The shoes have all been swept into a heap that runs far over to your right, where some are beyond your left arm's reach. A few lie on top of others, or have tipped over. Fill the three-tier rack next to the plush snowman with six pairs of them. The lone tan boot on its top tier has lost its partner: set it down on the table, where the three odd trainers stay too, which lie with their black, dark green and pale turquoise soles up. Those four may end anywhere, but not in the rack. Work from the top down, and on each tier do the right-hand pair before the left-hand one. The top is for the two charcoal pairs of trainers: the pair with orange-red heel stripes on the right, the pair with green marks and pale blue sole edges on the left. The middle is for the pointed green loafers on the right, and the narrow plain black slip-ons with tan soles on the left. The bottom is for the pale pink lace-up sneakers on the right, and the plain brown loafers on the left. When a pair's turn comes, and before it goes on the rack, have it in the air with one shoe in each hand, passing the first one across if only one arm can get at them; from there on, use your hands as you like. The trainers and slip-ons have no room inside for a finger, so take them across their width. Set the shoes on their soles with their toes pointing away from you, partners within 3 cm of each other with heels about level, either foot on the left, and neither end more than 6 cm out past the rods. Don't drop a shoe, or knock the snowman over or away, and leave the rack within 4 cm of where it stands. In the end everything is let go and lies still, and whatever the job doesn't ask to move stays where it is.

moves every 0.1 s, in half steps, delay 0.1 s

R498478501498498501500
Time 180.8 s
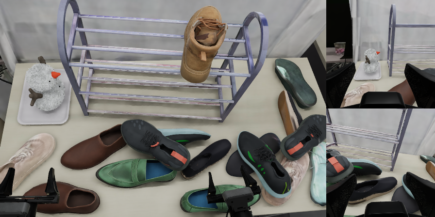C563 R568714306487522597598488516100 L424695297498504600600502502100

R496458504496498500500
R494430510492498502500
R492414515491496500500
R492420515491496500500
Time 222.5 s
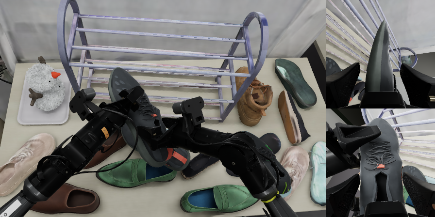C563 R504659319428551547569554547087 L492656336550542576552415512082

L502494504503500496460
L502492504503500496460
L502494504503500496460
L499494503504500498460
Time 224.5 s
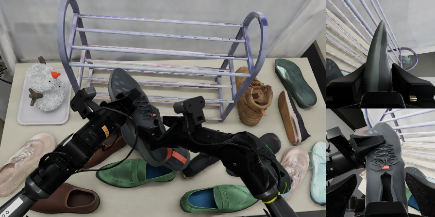C563 R504657319427550547569555548099 L492657337551541576551415512046

R529492483 L501490497
R546478472 L498488501499498503490
R556468465 L497486504497496504490
R556464469499500498500 L496492504493496508490
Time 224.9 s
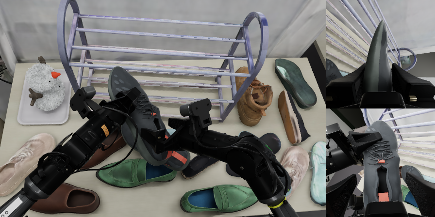C563 R510655316428551548570554547099 L492654337550540576551415512046

R555460476502504499500 L496502506489496510490
R552472505509514500500 L500510504489498510490
R549482531515524499500 L501512502492498506490
R550492555521532498500 L500512500496498504490
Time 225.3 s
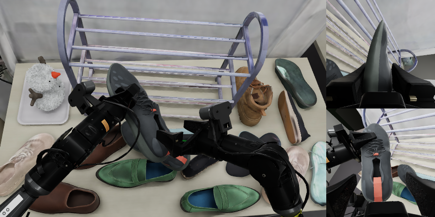C563 R518650315431549553572552546099 L492653338548545575553417516046

R557502572523538497500 L500512500
R542506557516530496500 L500510500
R544510556518528495500 L501510502
R550512560521530492500 L501508502
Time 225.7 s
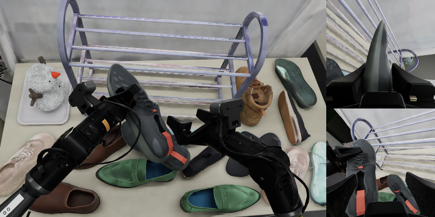C563 R525651325443544569581545538099 L492654338548545575554417516046

R544510552519524493500 L500506500
R548514554521526489500 L500504500
R554518558527526486500
R543514545521522489500
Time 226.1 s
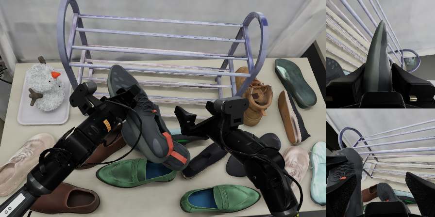C563 R533655334456539581588536531099 L492654338547546575554418517046

R542516544526518485500
R542520544530516480500
R539528541536512473500
R530532537537506470500
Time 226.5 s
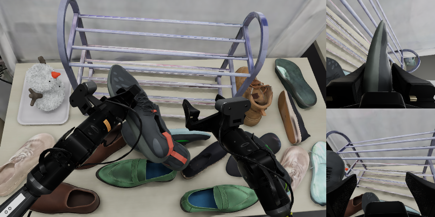C563 R539660342467530589594520527099 L492654338547546575554418517046

R514538522537496470500
R499542512534488469500
R482552496530480471500
R470558484526474471500
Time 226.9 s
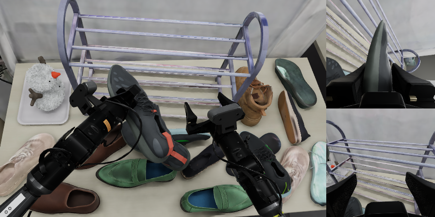C563 R540669344467520592594499534099 L492654338547546575554418517046

R465562475518470473500
R464564469512470476500
R469554471508474480500
R472556467502474486500
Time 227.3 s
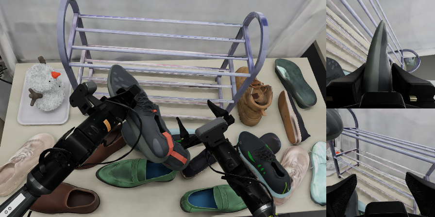C563 R534680339455519587586481548099 L492654338547546575554418517046

R475560463499474485500
R476568461496474484500
R479574459495476485500
R485574458491478487500
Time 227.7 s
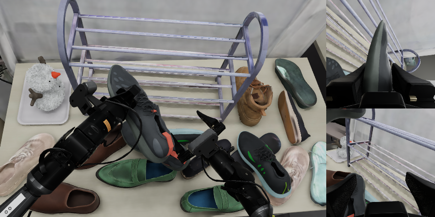C563 R530691333444524579575474561099 L492655338547547575554418517046

R488576459490478485500
R493552472492486488500
R496554471490488489500
R501558470488490490500
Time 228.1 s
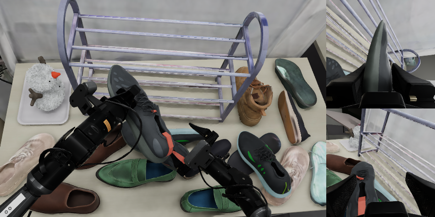C563 R528701326438532572566471570099 L492655338547547575554418517046

R503562470488490490500
R503554474488490490500
R502534486493494495500
R504528489493496495500
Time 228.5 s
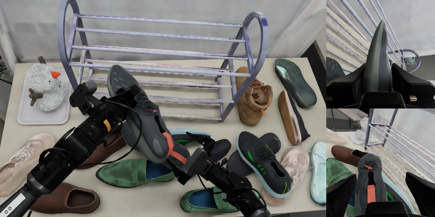C563 R528709321435538566559471575099 L492655338547547575554418517046

R504528489491498496500
R505530488491498496500
R505530488491498496500
R504526491492500497500
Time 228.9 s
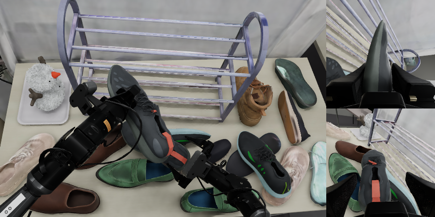C563 R528712319435542563557471577099 L492655338547547575554418517046

R505524493492500497500
R505524493494500496500
R504524491494500496500
R504520496495500498500
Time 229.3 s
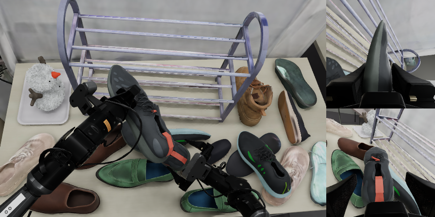C563 R529715317435544562555472578099 L492655338547546575554418517046

R502514499
R503510501
R504508503
R504508503
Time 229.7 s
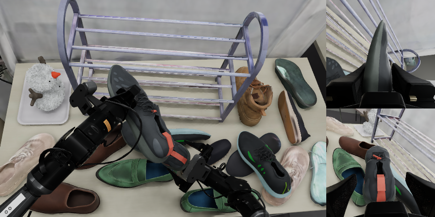C563 R528716316434544561554472579099 L492655338547546575554418517046

R504508503
R503506501
hold
hold
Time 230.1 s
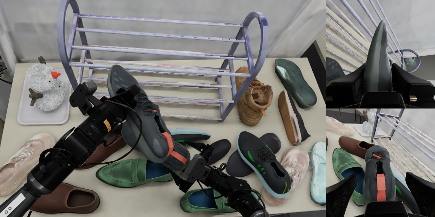C563 R529716316435544561555473579099 L492655338547546575554418517046

hold
hold
R498510505494500496500
R497520508490500494500
R496528513487502491500
